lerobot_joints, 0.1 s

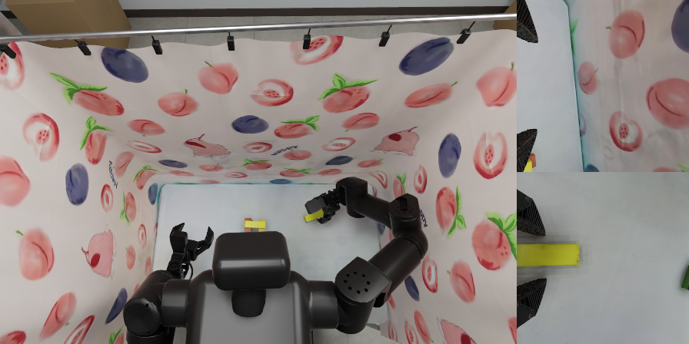R joints -61 -50 111 -78 -7 1 38, 343 -267 41, -9 24 -97, 94 35 0, 54. L joints 58 8 5 -143 5 26 -5, 269 225 222, 80 -12 -59, -15 -99 1, 95. Camera 37 -31 1448, 34 2 -94, 0 -100 -2
{"right_j1.pos": -61.0, "right_j2.pos": -49.7, "right_j3.pos": 110.7, "right_j4.pos": -77.6, "right_j5.pos": -7.2, "right_j6.pos": 0.6, "right_j7.pos": 37.6, "right_grip.pos": 57, "left_j1.pos": 57.8, "left_j2.pos": 7.7, "left_j3.pos": 5.0, "left_j4.pos": -142.6, "left_j5.pos": 5.0, "left_j6.pos": 25.8, "left_j7.pos": -5.2, "left_grip.pos": 100}

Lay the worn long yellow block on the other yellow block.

{"right_j1.pos": -58.7, "right_j2.pos": -46.8, "right_j3.pos": 110.7, "right_j4.pos": -72.5, "right_j5.pos": -7.5, "right_j6.pos": -1.5, "right_j7.pos": 36.4, "right_grip.pos": 57, "left_j1.pos": 57.8, "left_j2.pos": 7.7, "left_j3.pos": 5.0, "left_j4.pos": -142.6, "left_j5.pos": 5.0, "left_j6.pos": 25.8, "left_j7.pos": -5.2, "left_grip.pos": 100}
